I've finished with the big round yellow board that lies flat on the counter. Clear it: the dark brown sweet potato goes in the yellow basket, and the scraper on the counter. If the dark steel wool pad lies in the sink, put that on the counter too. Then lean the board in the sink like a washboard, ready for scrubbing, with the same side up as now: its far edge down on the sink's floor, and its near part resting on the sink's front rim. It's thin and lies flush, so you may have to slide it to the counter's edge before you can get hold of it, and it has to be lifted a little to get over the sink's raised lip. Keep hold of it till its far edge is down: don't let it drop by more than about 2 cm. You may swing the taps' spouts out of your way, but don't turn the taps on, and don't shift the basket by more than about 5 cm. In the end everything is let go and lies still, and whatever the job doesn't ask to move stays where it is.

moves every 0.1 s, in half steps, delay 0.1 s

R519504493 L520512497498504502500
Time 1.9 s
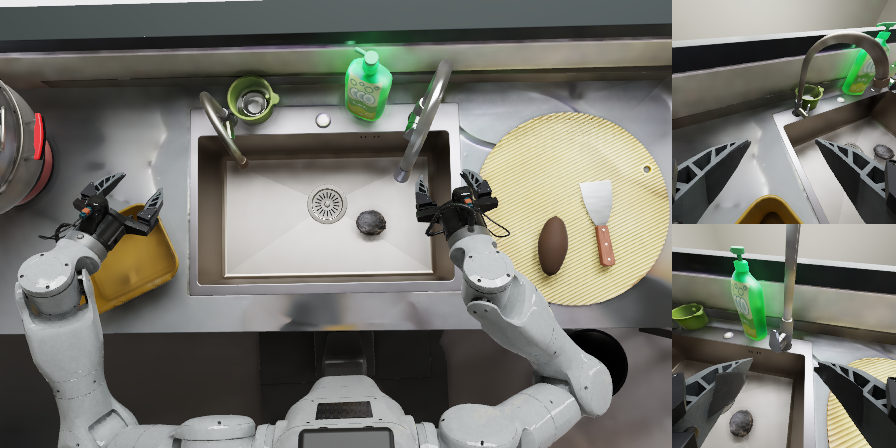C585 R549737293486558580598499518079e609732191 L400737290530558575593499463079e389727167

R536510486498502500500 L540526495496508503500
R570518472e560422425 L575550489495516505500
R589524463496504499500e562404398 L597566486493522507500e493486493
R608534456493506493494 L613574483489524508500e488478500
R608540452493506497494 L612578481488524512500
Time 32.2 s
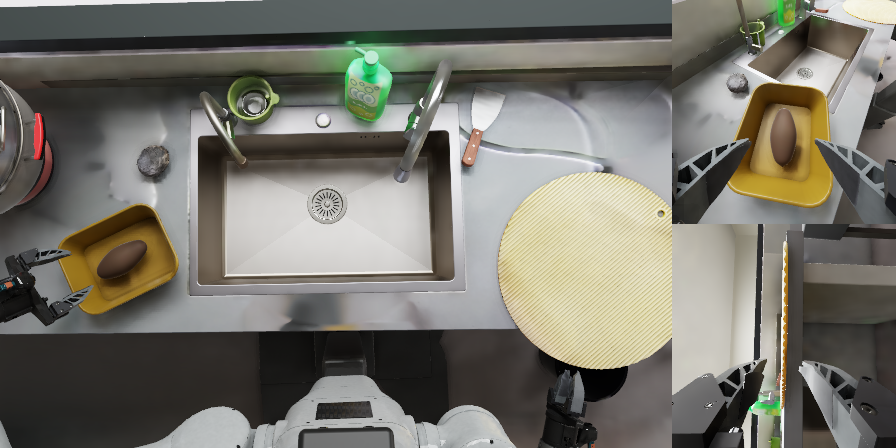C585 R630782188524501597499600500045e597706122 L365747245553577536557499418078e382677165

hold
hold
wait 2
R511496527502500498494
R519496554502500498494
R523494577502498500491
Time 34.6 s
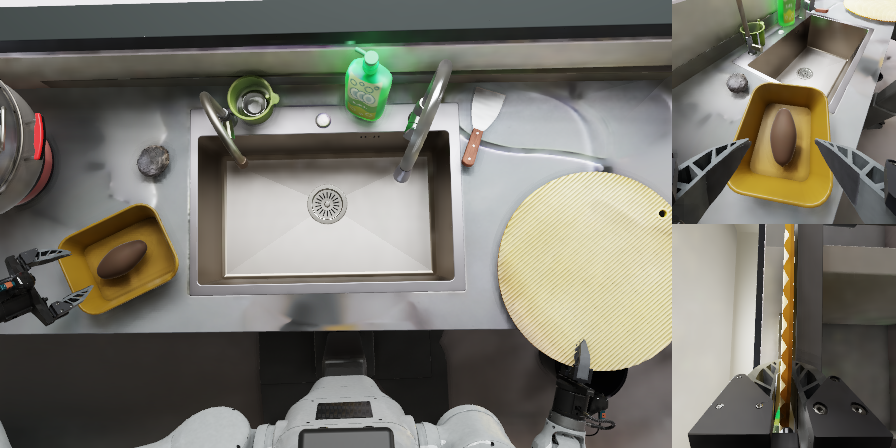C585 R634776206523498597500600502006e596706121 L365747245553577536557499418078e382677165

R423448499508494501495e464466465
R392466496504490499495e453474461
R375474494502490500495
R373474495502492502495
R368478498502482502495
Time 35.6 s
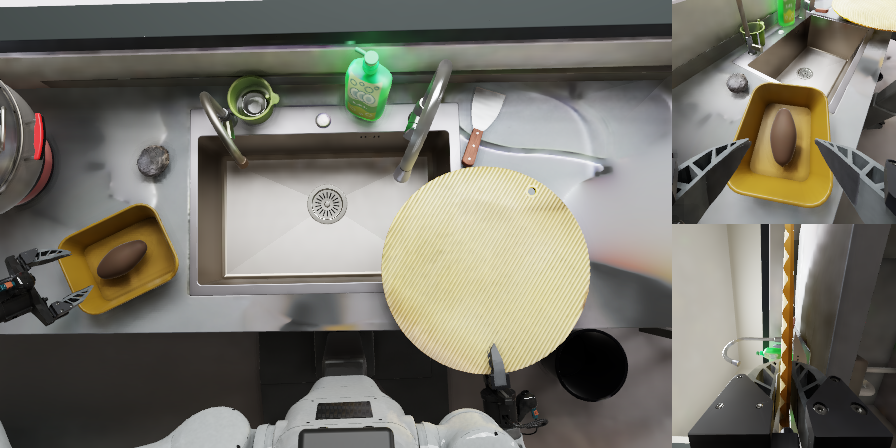C585 R578767205488498599501600502006e588696114 L365747245553577536557499418078e382677165

R373492539500462502495
R375492543501462504495
R380488548499462504495
R385486550495464505495
R395486552493466505495
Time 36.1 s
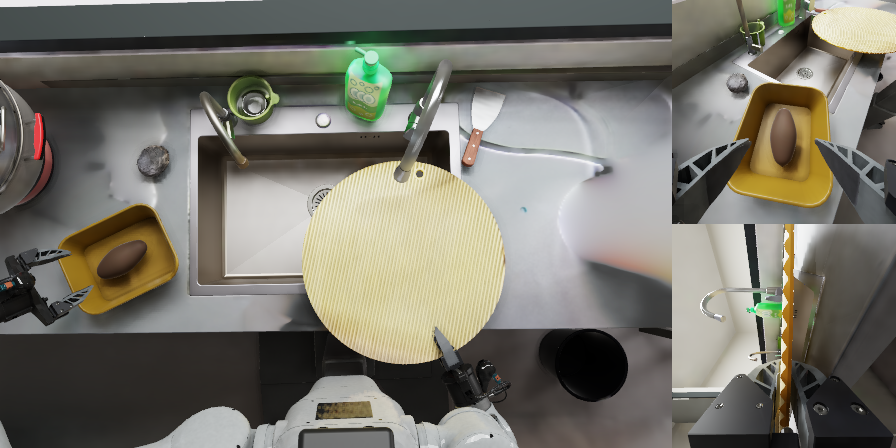C585 R547770214455504589501600496006e597700120 L365747245553577536557499418078e382677165

R405484552491466506495
R434486552483472507495
R457486548475480506495e530512534
R473490545472484505495e526506532
R475490543472486505495
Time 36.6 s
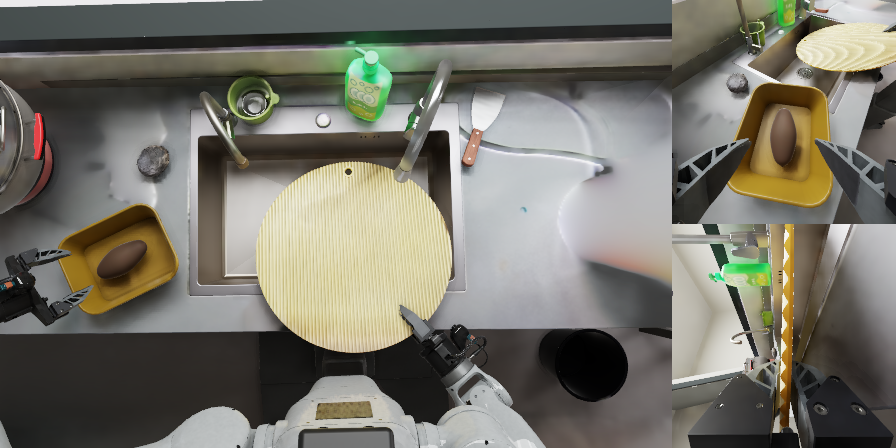C585 R530772226435522572501596471006e606705130 L365747245553577536557499418078e382677165

R479490532470492505495
R483488519468496503495
R484488511472496503495
R483488507476496502495
R487488506482498503495
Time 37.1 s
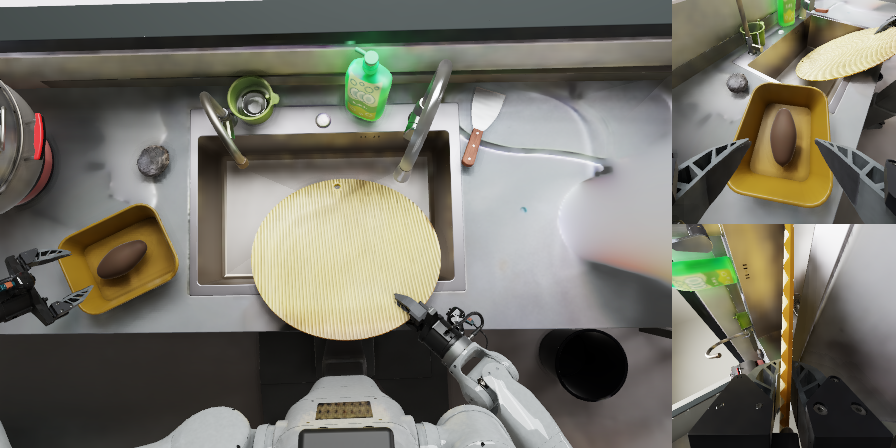C585 R528774230432541562502584446006e611705136 L365747245553577536557499418078e382677165

R489486506488498502495
R488486504
R490488504
R492490501
R492490501
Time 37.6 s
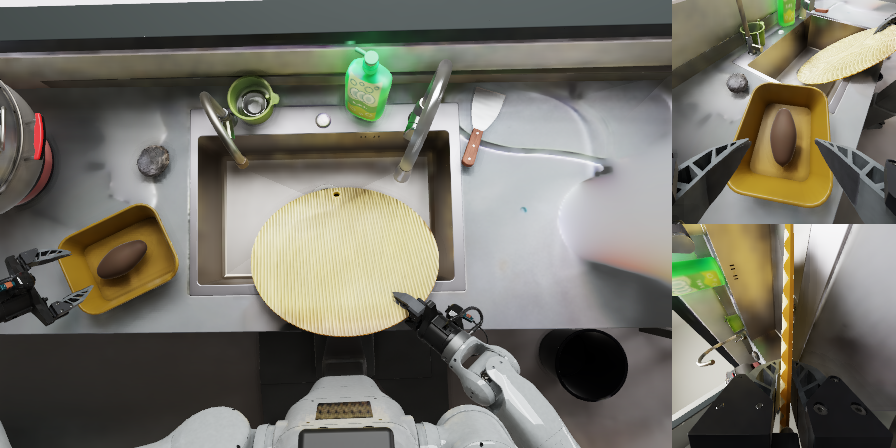C585 R528773231432546558502579439006e612704139 L365747245553577536557499418078e382677165

R492490499
R492490501
R492492501
R494494501
R496496499
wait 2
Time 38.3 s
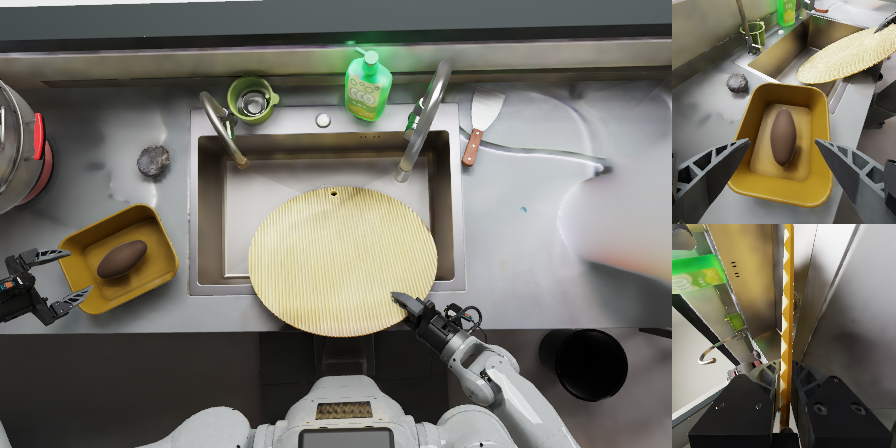C585 R527772231432545558502580440006e612705139 L365747245553577536557499418078e382677165

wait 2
R500504500
R500510500
R502512500
R504514501
R504514501
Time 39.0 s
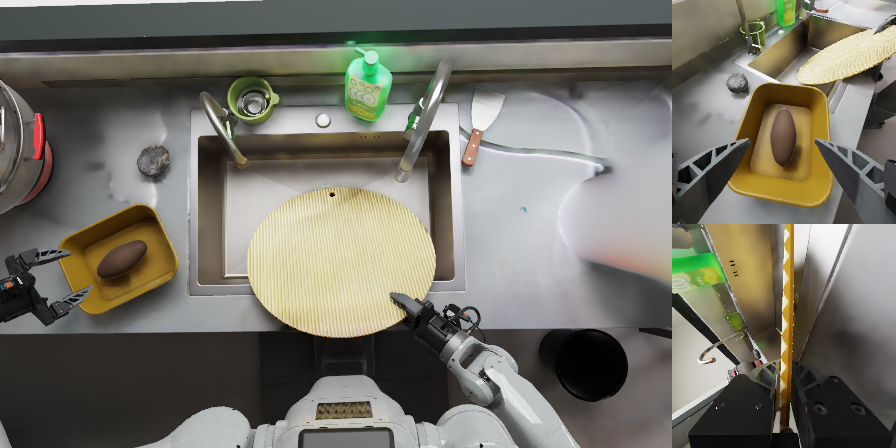C585 R526774231431544557501580440006e612705139 L365747245553577536557499418078e382677165

R504514501
R504514501
R500500500
R500500500500500500495
hold
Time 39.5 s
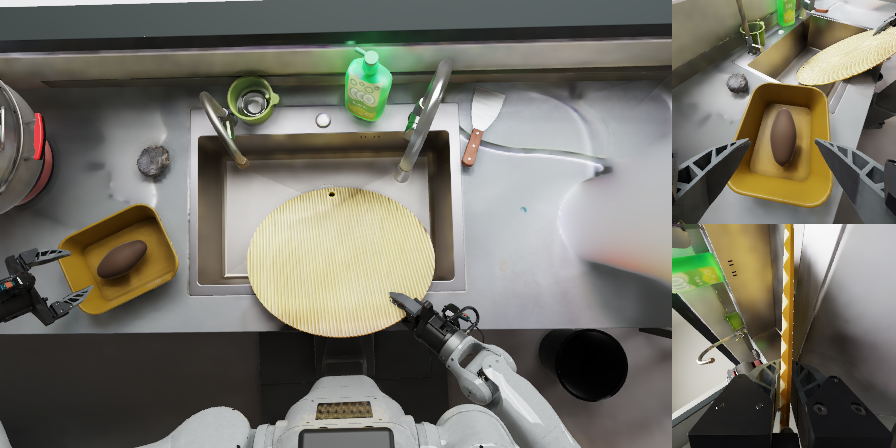C585 R526774231431544557501580440006e613706140 L365747245553577536557499418078e382677165

hold
R504504501
R502504502
hold
hold
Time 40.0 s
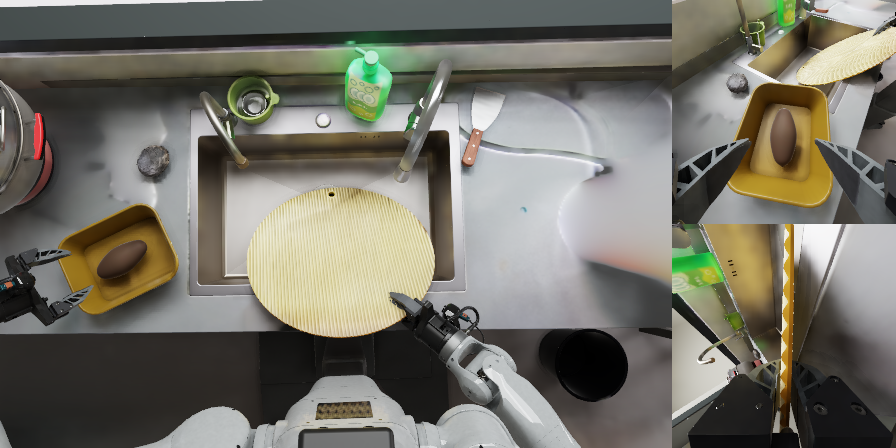C585 R526775231431544558501580440006e613706140 L365747245553577536557499418078e382677165

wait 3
R500500500498500500495
R500500500496500501495
R502500500
hold
R500502498498500498523
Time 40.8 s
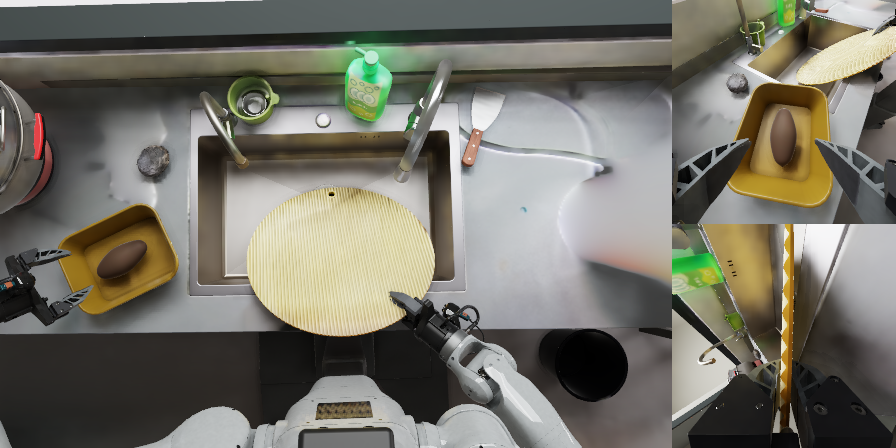C585 R526774231431544557500579439006e613706140 L365747245553577536557499418078e382677165

R500502498498500498523
R502504498498500498516
R502504500
R502504498
R502504500
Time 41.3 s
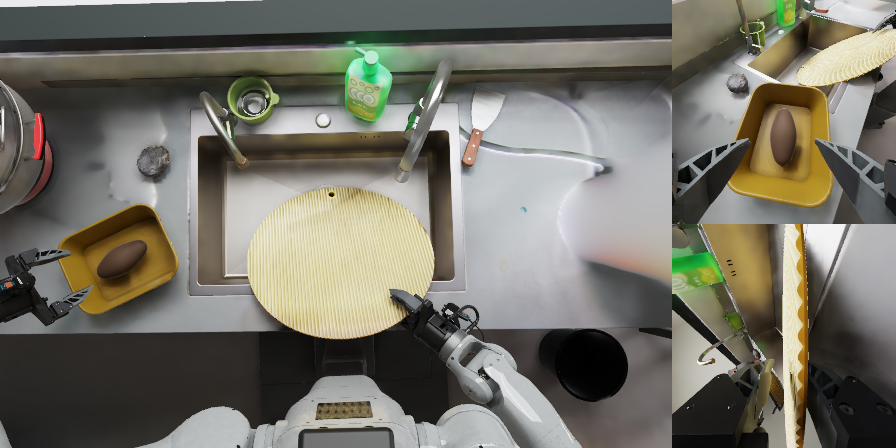C585 R526774231431545557501579439027e612705139 L365747245553577536557499418078e382677165

hold
R520496488
R541490477
R560486470
R569484466
R579480464498502498518
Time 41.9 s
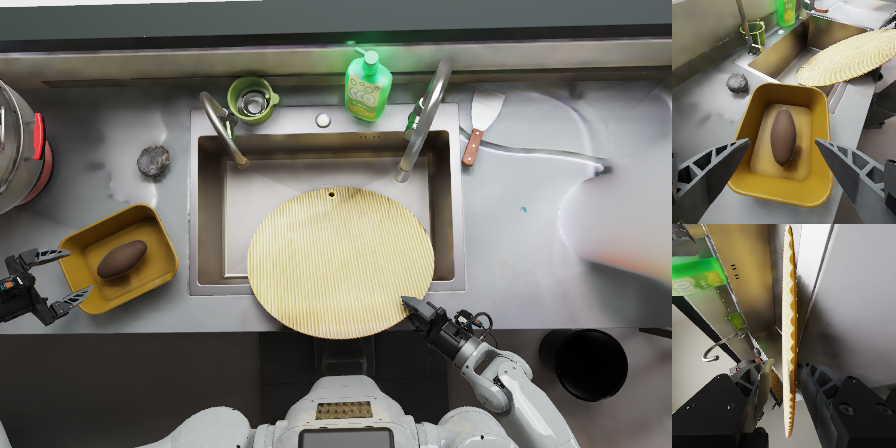C585 R533771226430544556501579439027e609698133 L365747245553577536557499418078e382677165

R587478465498502498518
R582480470497504496540
R575480475497504496535
R544488487500502498521
R520500497499502496505
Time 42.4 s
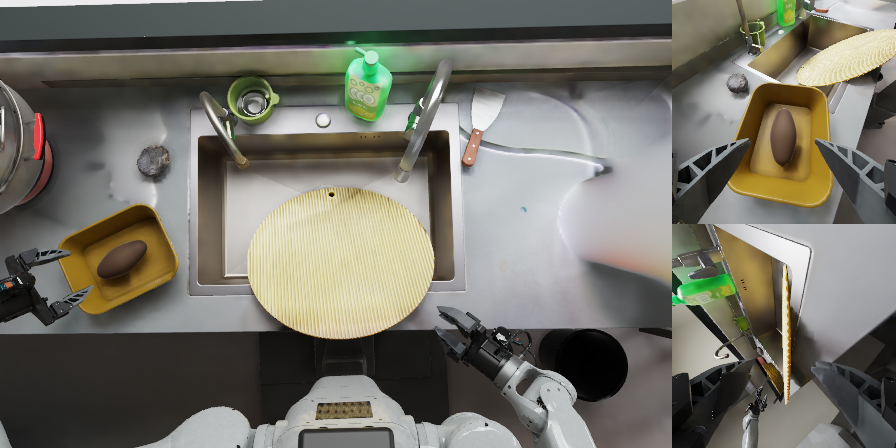C585 R552764219431545556501579438078e601685124 L365747245553577536557499418078e382677165

R504502499e503492506
hold
hold
hold
hold
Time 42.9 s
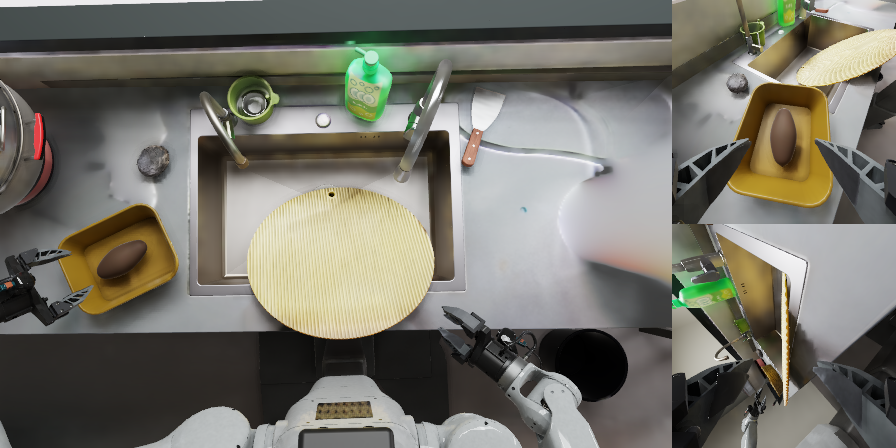C585 R552765219431545556501579438078e601684124 L365747245553577536557499418078e382677165

hold
hold
hold
hold
hold
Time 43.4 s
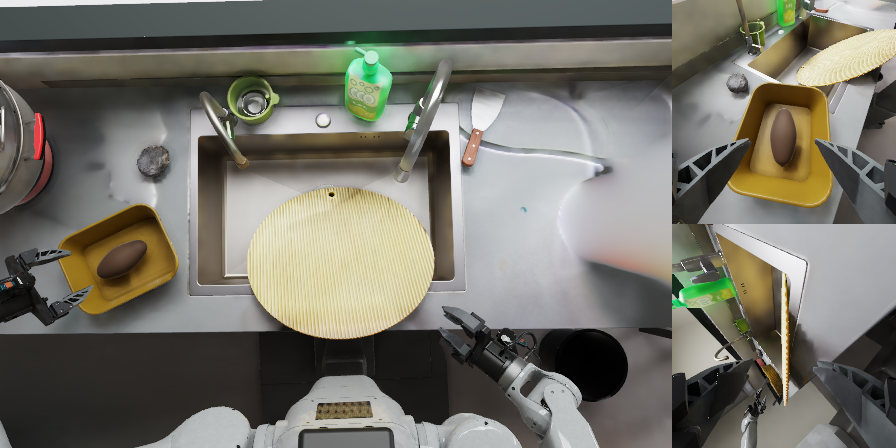C585 R552765219431545556501579438078e601684124 L365747245553577536557499418078e382677165

hold
hold
hold
hold
hold
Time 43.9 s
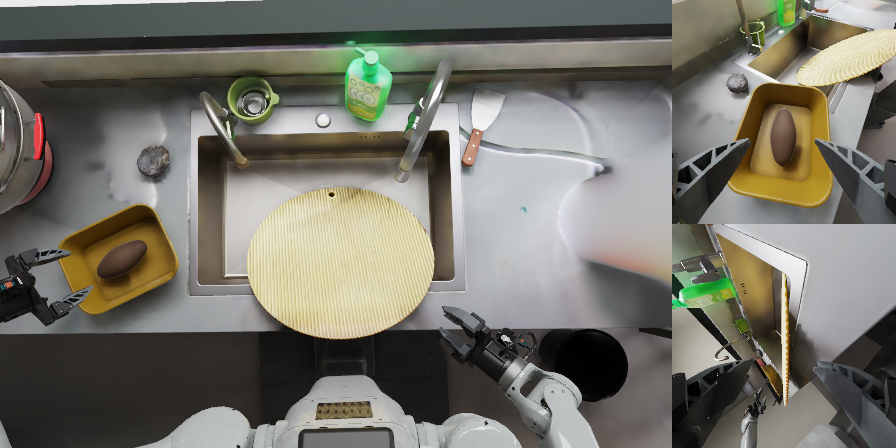C585 R552765219431545556501579438078e601684124 L365747245553577536557499418078e382677165

done
